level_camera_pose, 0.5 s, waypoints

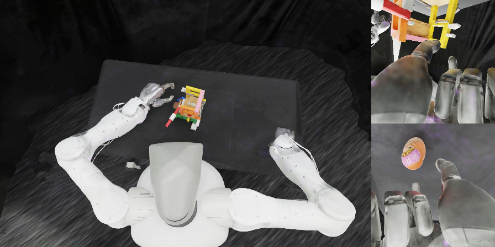R 465 1195 273, 13 99 -10, -60 0 -80, 54, tips -52 -65 201, -49 -129 202, -24 -78 98, -3 -82 92, 18 -87 80. L -77 1058 491, 74 60 31, 4 -50 87, 31, tips -46 73 197, -45 112 197, -25 75 101, -5 78 96, 15 80 86. Camera 1288, -1 96 30, 100 1 0
R616799318513599490440500420054t500500500i500500500m500500500r500500500l500500500 L481764373574560531504450587031t500500500i500500500m500500500r500500500l500500500

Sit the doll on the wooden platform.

R618800315531595489472498404056 L481764373574560531504450587033t500501500i500499500
